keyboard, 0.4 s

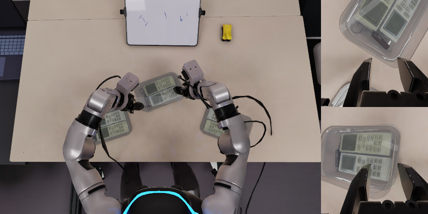R 55 787 240, -52 78 35, 81 32 49, 37. L -96 783 180, 47 87 10, 75 -34 -57, 37. Camera 846, -2 98 21, 100 2 0

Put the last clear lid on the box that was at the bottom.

R> s1 x1 L> x1
